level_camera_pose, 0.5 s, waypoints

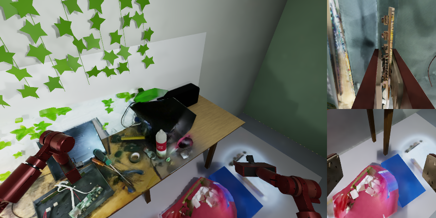R 406 711 462, 0 68 73, 100 1 -1, 74. L -417 712 386, 0 100 1, 71 0 -71, 5. Base. Camera 739, 0 61 79, 100 0 0
R602678366500568573600501499074 L396678346500600501571500429005 B500500500

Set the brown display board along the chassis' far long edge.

L396679346500600501570500429028
